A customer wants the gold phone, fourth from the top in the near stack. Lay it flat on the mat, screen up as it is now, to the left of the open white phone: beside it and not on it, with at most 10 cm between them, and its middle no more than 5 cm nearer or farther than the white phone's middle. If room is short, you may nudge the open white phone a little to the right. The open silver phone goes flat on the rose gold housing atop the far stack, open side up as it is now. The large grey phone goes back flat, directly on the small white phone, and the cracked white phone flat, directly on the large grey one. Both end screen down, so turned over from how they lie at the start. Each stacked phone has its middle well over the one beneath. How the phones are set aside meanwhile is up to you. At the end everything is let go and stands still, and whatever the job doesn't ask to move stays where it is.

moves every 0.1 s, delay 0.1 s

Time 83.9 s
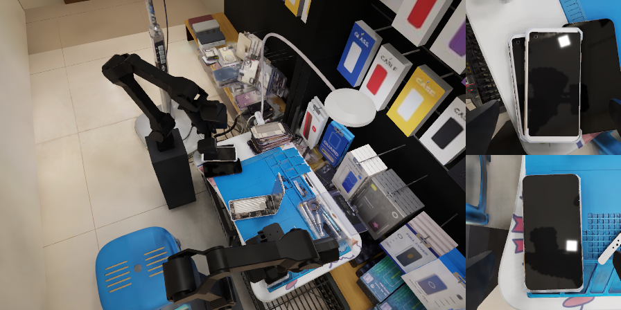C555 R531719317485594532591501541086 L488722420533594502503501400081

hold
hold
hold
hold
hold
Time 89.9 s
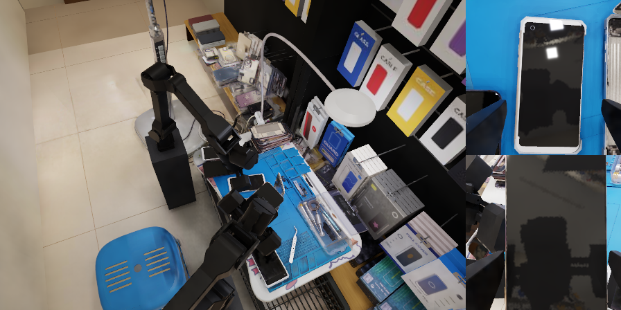C555 R519700343521566573566545440071 L513730389537593498522489403070

R485491521519509519490 L480463500469486490500
R484489523522510524490 L479467501468486492500
R483487523522509527490 L479465500467487492500
R483489523521507529490 L478466501466490493500
R483489523521505530490 L477465501466492494500
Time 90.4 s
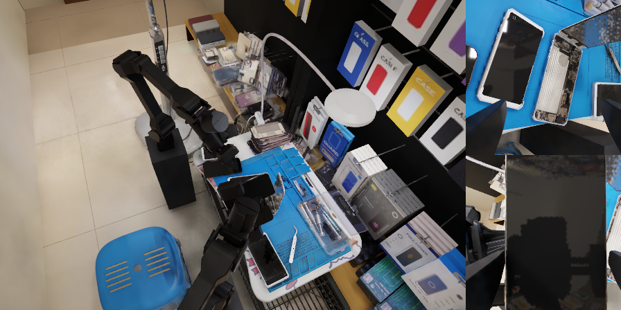C555 R511696354514545588533582453071 L504712388556574464538438432070

R484489522519503531490 L479466500466493495500
R483488522518501531490 L481464498465495495500
R484490520516500530490 L491468492464498496509
R486491518514499528490 L499470486464500496509
R491493513510499521490 L507479484470501497512
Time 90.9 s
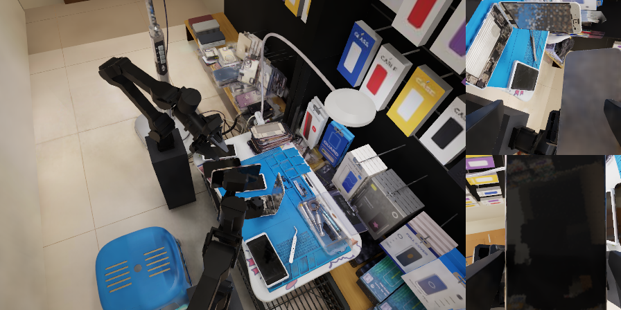C555 R503690365503520598483597481071 L497695385567538436536408484077

R494495509507499514490 L511483483475502497507
R497499504503499507490 L508492490487501498505
R499501502 L502497497496500499500
hold
hold
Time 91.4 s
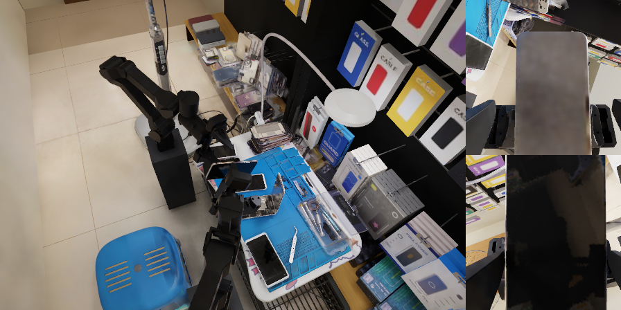C555 R501689369500512599466593489071 L500690380567517428534407510086

hold
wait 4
L506500491
L512501481500501499500
L512501482
L510501487
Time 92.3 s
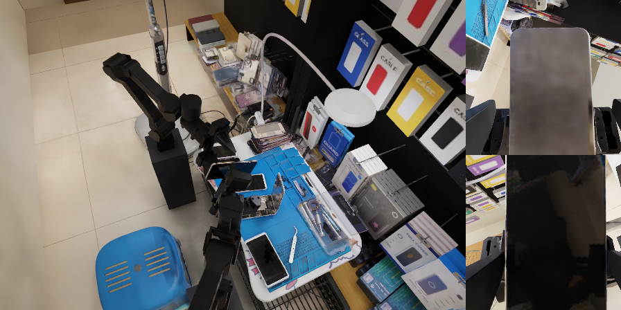C555 R501689369499512599466593488071 L503690376567516428533406510086

L509502490
L509502490
L505501494
L501500498
hold
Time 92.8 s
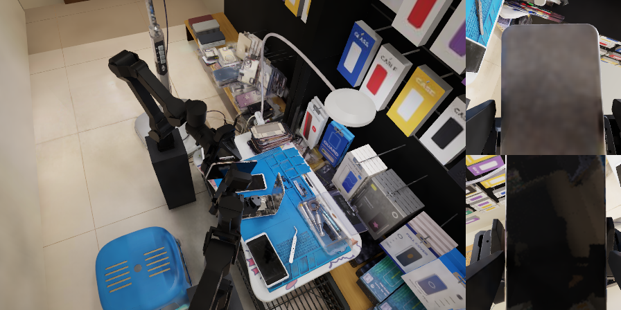C555 R501689369499512599466593488071 L506691371567515427532406510086

hold
L500500500500500500475
L500501500500499500475
L500500500500500500487
L500500500500500500489
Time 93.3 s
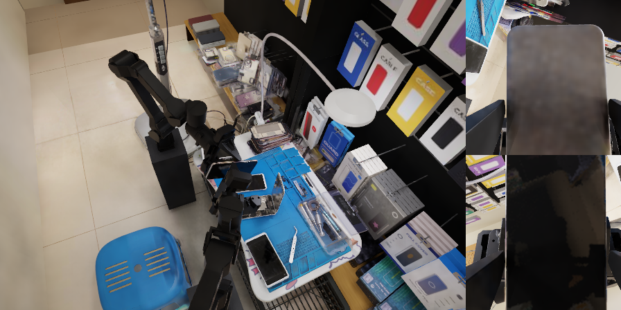C555 R501689369500512599466593489071 L506691371567516428533406509072

L501499501500500500489
L500499500500500500489
hold
hold
hold
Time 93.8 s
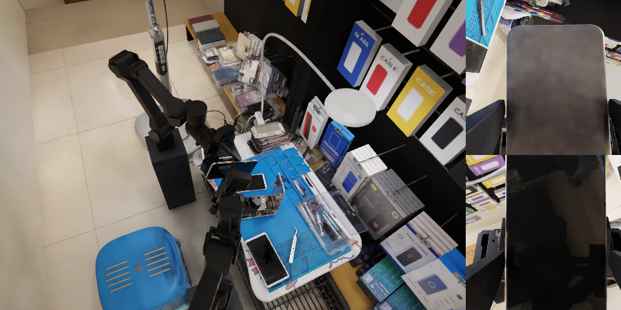C555 R501689369500511599466593489071 L506691371567516427533406509072

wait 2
R500500499500500500516
R500500498500500500516
R500500499500500500511
hold
R502499484499501497500 L490499512501499499490
